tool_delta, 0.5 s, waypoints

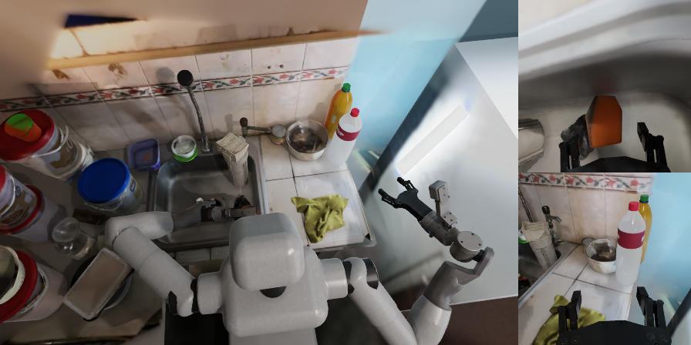R 405 848 408, -49 24 84, 86 -1 50, 72. L -92 1254 475, 50 80 32, 6 34 -94, 72. Camera 1325, -2 88 48, 100 2 0

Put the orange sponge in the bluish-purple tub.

L490493544502503501501
